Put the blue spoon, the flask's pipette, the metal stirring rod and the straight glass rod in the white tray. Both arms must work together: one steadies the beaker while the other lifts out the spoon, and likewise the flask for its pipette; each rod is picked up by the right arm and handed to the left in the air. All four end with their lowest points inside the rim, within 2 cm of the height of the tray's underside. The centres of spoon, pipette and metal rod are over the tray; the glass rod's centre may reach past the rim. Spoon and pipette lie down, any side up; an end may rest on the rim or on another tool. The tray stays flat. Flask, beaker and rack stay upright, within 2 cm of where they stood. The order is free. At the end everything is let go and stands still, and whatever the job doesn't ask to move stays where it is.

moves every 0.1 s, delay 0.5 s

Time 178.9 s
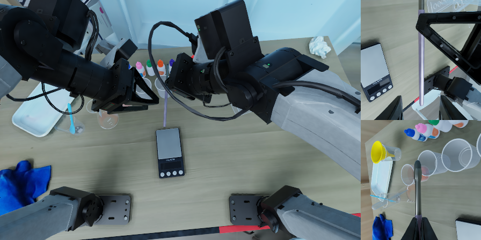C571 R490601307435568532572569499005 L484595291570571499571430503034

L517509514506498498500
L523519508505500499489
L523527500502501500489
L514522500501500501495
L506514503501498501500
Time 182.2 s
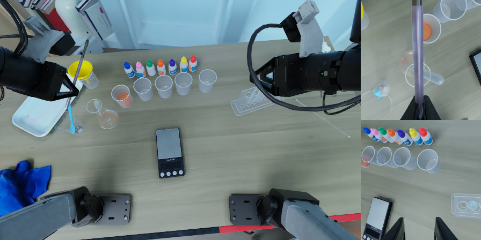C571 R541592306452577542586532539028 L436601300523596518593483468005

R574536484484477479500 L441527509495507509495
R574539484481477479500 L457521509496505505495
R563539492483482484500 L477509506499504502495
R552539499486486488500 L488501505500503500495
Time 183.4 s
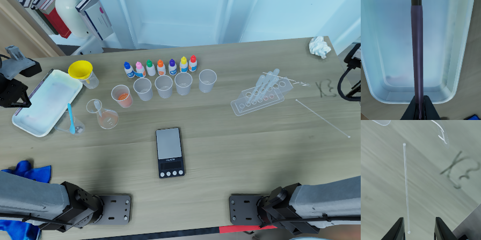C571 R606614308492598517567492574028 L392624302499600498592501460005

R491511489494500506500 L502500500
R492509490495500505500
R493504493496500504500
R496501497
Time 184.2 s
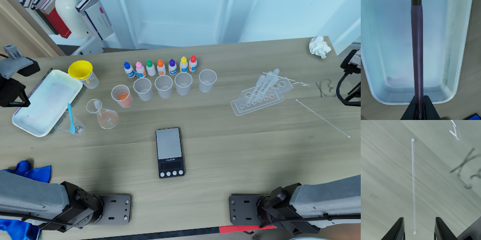C571 R605617305489599513566498575028 L392624302501600498591498458005

R501498502
R501498503
R501498503
R502498503
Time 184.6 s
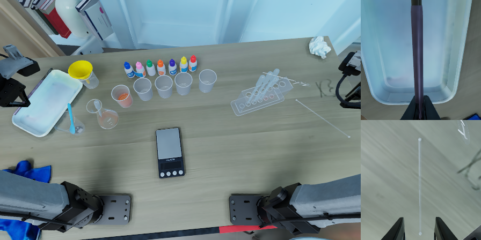C571 R604618304487599510566501575028 L392624302501600498591498458005

R501498502
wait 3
R503507508503500497500 L495507506503500502495
R506514515506500495500 L489515511506499504495
R504533515506501495500 L492532507504500503495
R500548511504501497500 L497547500501500501495
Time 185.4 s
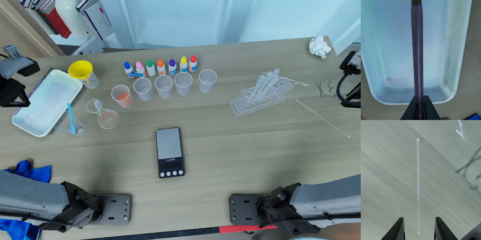C571 R605617305487599511566501575028 L392624302501600498591498458005

R493555506501501499500 L501548497499500499495
R492554504500501501500 L502541498498500499495
R494543503 L500527501
R496533503500502500500 L499518501
R497521503 L500512500
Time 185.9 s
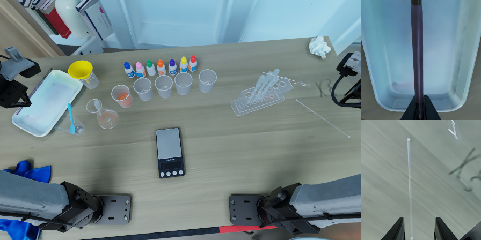C571 R606622306490599514566496575028 L390628303499600501591501459005

R497517502500502500500 L501509499500501500495
R496513500 L501507499
R496510499 L501507499
R495508498 L502507498
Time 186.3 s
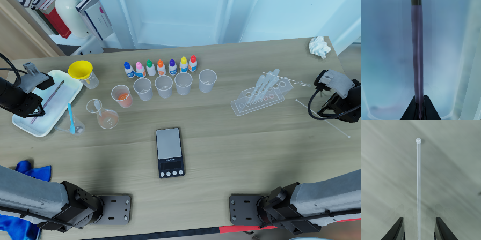C571 R603638306487599511566500575028 L391640301501600498591498459005

R495507497 L502506498
R495507497 L502506498
R495506497 L502505498
R496505498 L502504498
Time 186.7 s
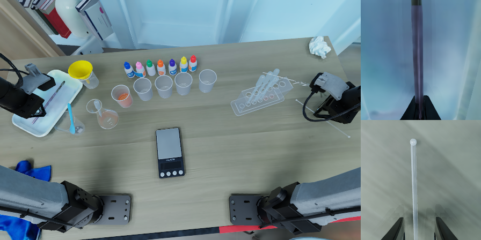C571 R603641307488599512567499574028 L391641302500600499591499459005

R498503500
hold
hold
hold
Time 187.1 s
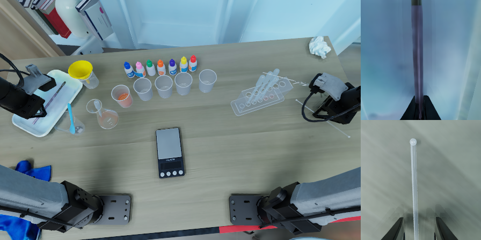C571 R603642306488599512567499574028 L391642302501600499591499459005

hold
R499500499500500500472 L502499498499500499514
R499500499500500500472 L503499496498500499511
R499500499500500500490 L511488493496499496508
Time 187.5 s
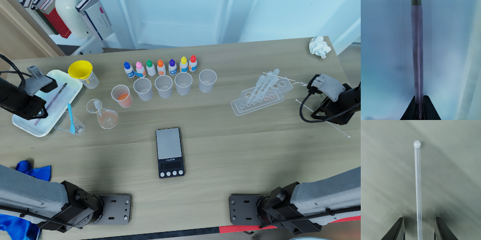C571 R602643306488599512568500573028 L391643301501600499591499459005

R499501498500500501500 L519477491495498493500
R492492493497500504500 L532455494497495490500
R486484488495501507500 L541435501501493489500
R473461494498506515499 L551420505505492489500
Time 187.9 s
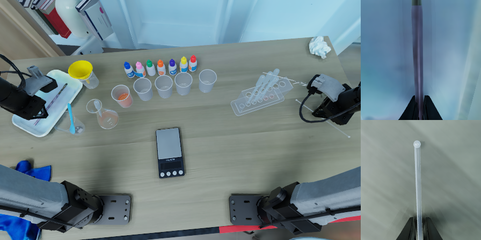C571 R602643306488599512568500573007 L391643301501600499591499459011

R463439504502512521499 L557415504505491488500
R458419517507516523499 L559419502505490486500
R452410521510519525499 L560423502504489484500
R448410520509520528499 L564432501505488482518
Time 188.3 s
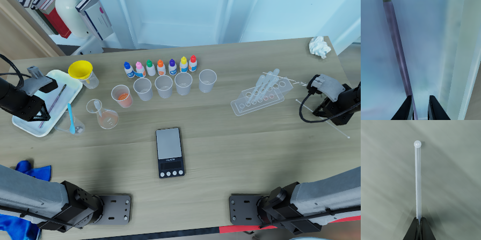C571 R601643305487599511568501573003 L396638299508600494591491460016

R447412518508521530499 L569438500506488480518
R448420518507521528499 L578452493505486477510
R448425517507521525499 L583462488504485475500
R443437514504519520499 L588473481498484472500
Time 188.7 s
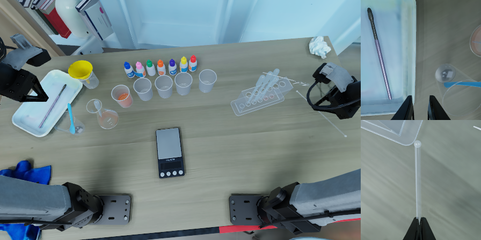C571 R593629308472595514574512567003 L410614304516599504592487464016

R441447512503517516499 L589481477492483471500
R433463507499515512499 L589484480486483470500
R428477503497514510499 L590484482482483470500
R423490500493514510499 L586486486482486473500
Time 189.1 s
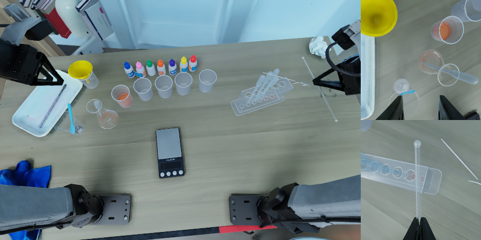C571 R580607315455585528581525554003 L430599306531594513592474470033

R422494501492515509499 L581489488483489476500
R423497503490517510499 L557495489488493484500
R423497505489518511499 L536500490492495490500
R424497506487521514499 L518497495497496494500
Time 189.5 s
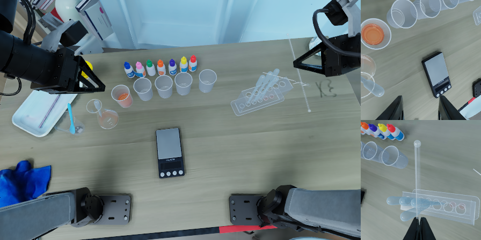C571 R559594316447578533582537543003 L457595298553584509584449484033

R423496508487522516499 L509493499500497496500
R424497505487520516499 L507490501502499497500
R424498504487518515499 L505490500503499497500
R444499506491513511499 L505490500503500497500
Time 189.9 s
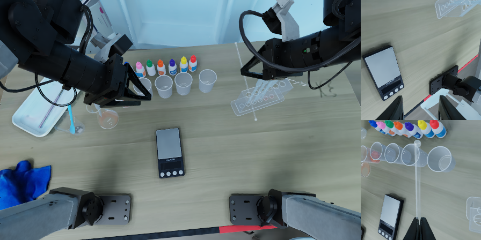C571 R529596311441577524580550533003 L480596293567574497574433500033

R463501508495510507499 L505490499503500497500
R483496512500508504499 L504492499503500498500
R493492514504506503499 L502494500
R497491514506504502499 L501497501
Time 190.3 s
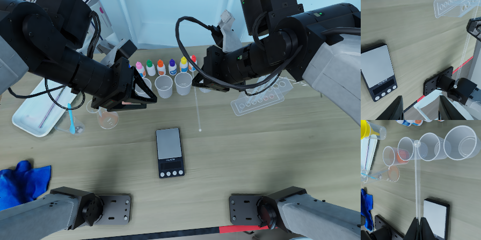C571 R503600306435575515576564512003 L482597292569573497573432505033

R497491512506502502499
R498491511506502502499
R498491511506501502499
R498492510506501501499
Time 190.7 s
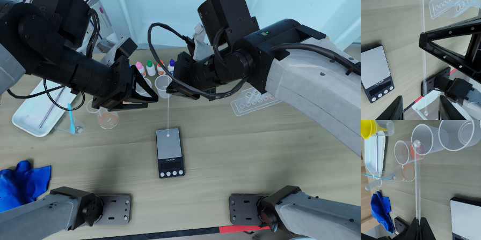C571 R491603304432573511573568498003 L483596292570571498571430503033

R499493507505501501499
R499494505504501501499
R499495503
R500496501
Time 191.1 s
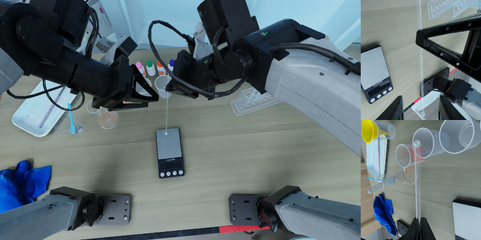C571 R491602305432572512572569497003 L483595292570571499571430503033

R500497500
R501497499
R500497499
R500497499
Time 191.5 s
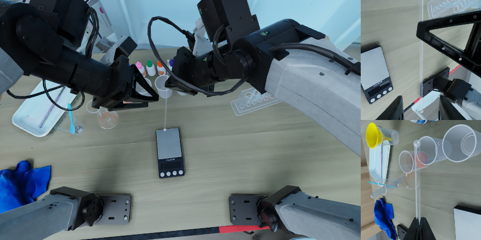C571 R490602307432571516572569499003 L483595292570571499571430503033

R500498499
hold
hold
hold
hold
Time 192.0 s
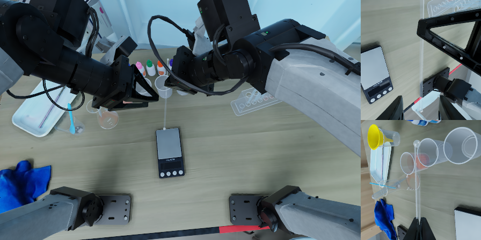C571 R490601307431571516572570499003 L483595292570571499571430503033

L509504507503499499500
L518509513506498499500
L523518506503500499490
L522528497499501501490
L512525496498500502494
L504519499498498502500
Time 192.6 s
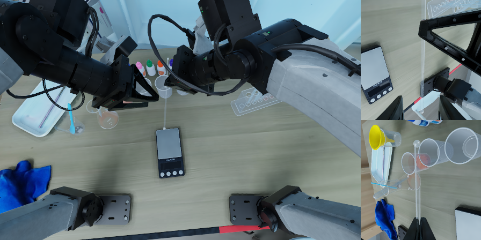C571 R490601307431571517572570500003 L484595292570571499571430503033

L498512503499497502500
L497510502499497502500
L496510501498498503500
L496510500498498503500
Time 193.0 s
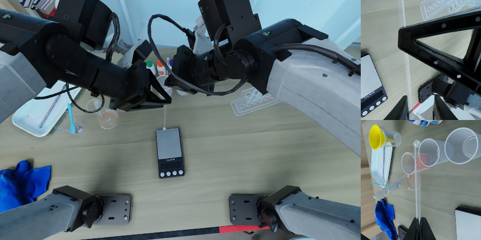C571 R490601307431571517572570500003 L491599292572570498570428498024

L496510499498498503500
L497510499498498503500
L498509499498498502476
L499506500499499501476
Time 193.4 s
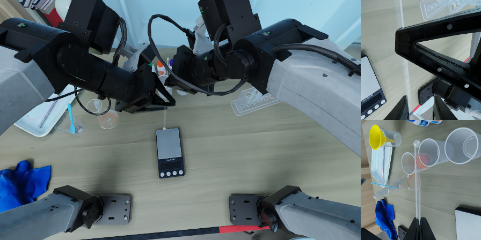C571 R490601307431571517572570500003 L493600293572570499570428498024

L500503500500500501492
hold
R500500500 L500501500
R501500500
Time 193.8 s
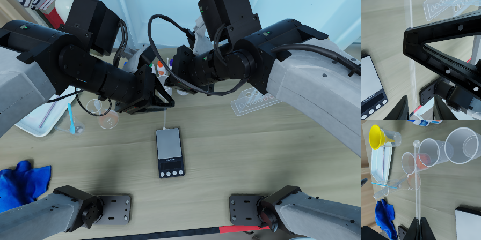C571 R490601307431571517572570500003 L492602292571571499571429500016

R507499495497499499527 L489504494501505504498
R513498490496498498527 L478508488503509508498
R508482505510502499518 L453504491509512513498
R502464522526506501500 L432498496514513516498
R479472514539505501500 L418491503519513518498
R459490500546502500500 L415484504523516519498
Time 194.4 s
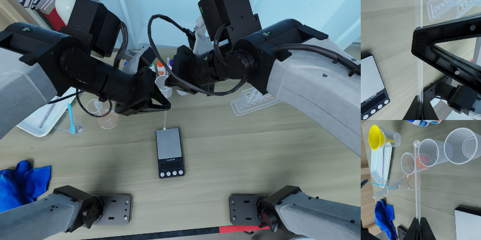C571 R490601307431571517572570499006 L492603292570571499571430500003

R442511484546500497540 L415483504526516520498
R439513487547502498540 L415484503527516521498
R437506493551504500524 L414487502526515523498
R435502494552503501500 L414488503524513524498
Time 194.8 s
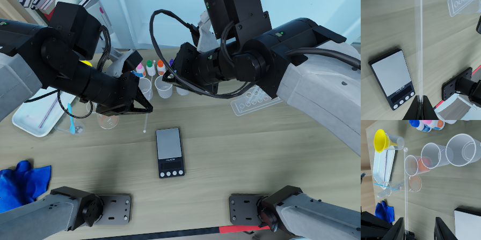C571 R491595307431568525571570506028 L478605292561579500579439491003

R434506493552502499500 L415497502516511526498
R434508493551502498500 L416505501509510527498
R434514495548501496500 L422521504497510527498
R434518496545500495500 L424533507488510527498
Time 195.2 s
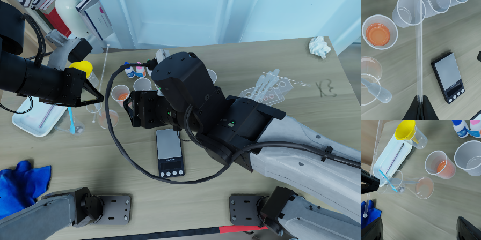C571 R472603293429557541570558541068 L449602297546587518588459474003

R446509504534501498500 L431542509481509524498
R461503509524502501500 L433544509478508523498
R481492512515504503500 L448534508482505517498
R491489511509504504500 L461524506487504511498
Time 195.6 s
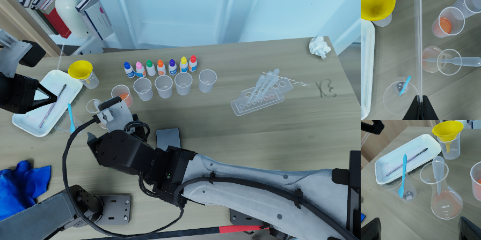C571 R449615283427540555567528569071 L423604297525593528593484467003

R498492510506504502500 L477508502493503507498
R499495509504504502500 L486498500497502504498
R499498508503504501500 L492494498
R499498508503504501500 L494493498
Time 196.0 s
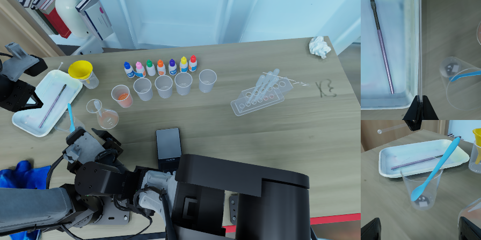C571 R432626279425529560563502577071 L404620300508599506592495461003

R499500507502503501500 L495493499
R500502504 L496494499
R501502502 L497495498
L500498495
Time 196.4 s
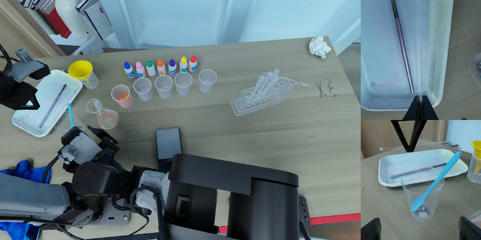C571 R431624280425524562564500577071 L397626301501600498591498459003

L501500495
L501500497
hold
hold
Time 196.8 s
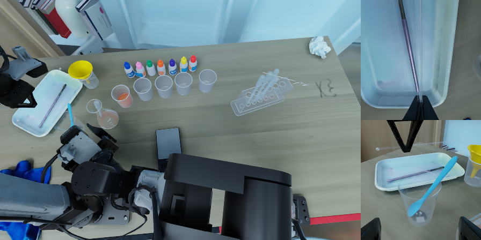C571 R431623281427522564566499575071 L396624302499600499591500459003

hold
hold
R496498506502500503500 L496508507504500502498
R492495511504500506500 L491515514507500504498
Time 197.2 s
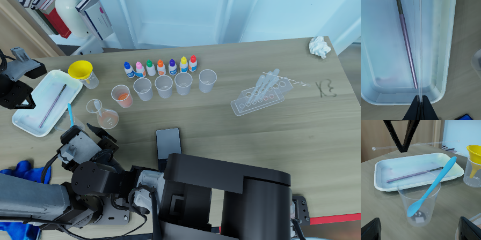C571 R431623281427522565566499575071 L396624301500600497591499459003

R484505517505500506500 L494533510505500503498
R479515520505499504500 L499547503502500501498
R476519519503498502500 L502548498499500499498
R477518517502497500500 L502539498499500499498
R478507512501497501500 L500525502
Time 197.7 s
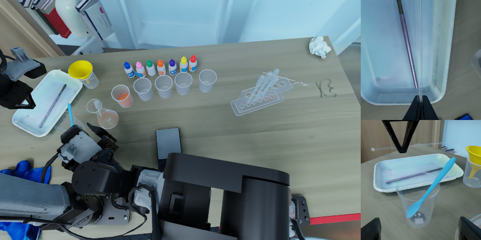C571 R430623282427521565566499575071 L396624301500600498591500459003

R479500508501497503500 L500518501
R485499501501497502500 L501512500
R491502498500497500500 L501509499501500500498
R496504496500497499500 L501506499
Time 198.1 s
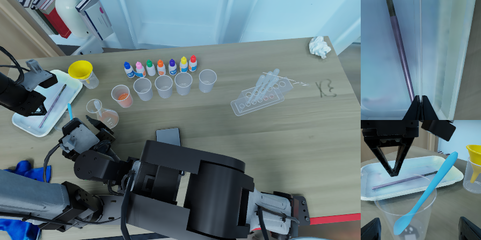C571 R425629290428516568569498573071 L396637300501600497591498459003

R497503496500497499500 L501506499
R497503496500497499500 L502505499
R497503496 L502505499
R497503497 L505502494498500498514
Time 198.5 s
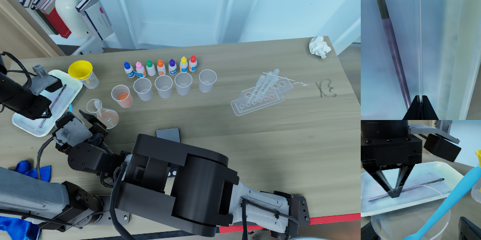C571 R420629293428513568568499573071 L396641300500600498591499459003

R498503497 L508498489495500496514
R498503498500499499491 L517479493503506488510
R499501499500499500491 L526462497510512480500
R499500499500500500487 L529441498521515474500
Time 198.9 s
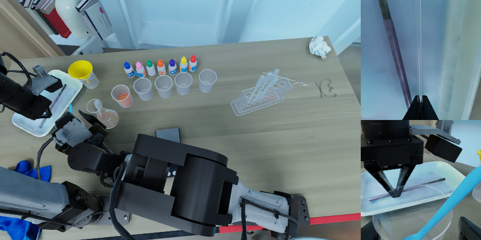C571 R419630293427513567568499573071 L396642301500600498591499459003

R500500499500500500492 L531424499529517470500
R500500500500500500490 L535419496533518469500
R500500500500500500493 L540420494535519468500
R500500500500500500494 L545436493536521470500
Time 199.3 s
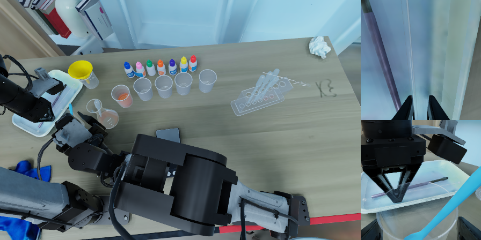C571 R419630292426514566567499575065 L398641298506600496590493457015

R500500500500500500495 L545449492537521472500
R500500500500500500495 L542473495528515476512
R500500500500500500505 L541494497518509479512
L532499499510505485507
